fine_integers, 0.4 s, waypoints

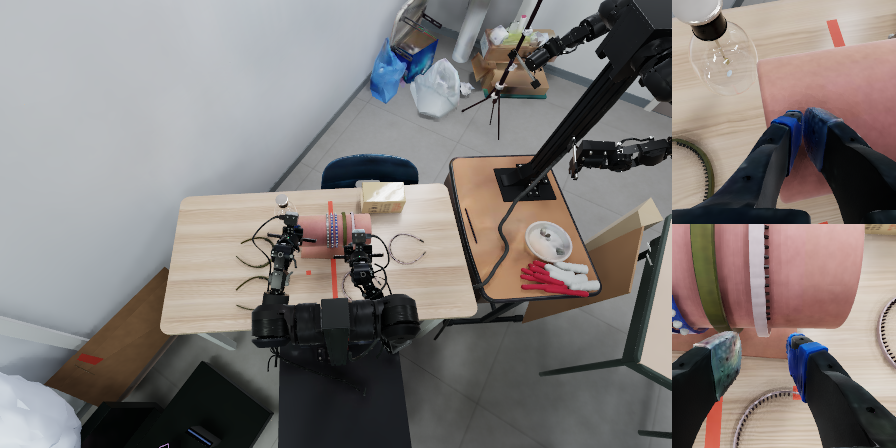R 319 -91 197, 77 0 -64, -1 -100 0, 24. L 393 116 213, 78 -17 -60, -21 -98 0, 1. Camera -179 3 1316, 46 -2 -89, -6 -100 -1
31896,-9065,19739,28415,-147,13374,2434,39349,11626,21307,27147,-2888,13574,122

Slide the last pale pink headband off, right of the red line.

33477,-8988,19638,28386,-268,13351,2285,38895,11719,20437,27402,-2924,13143,44
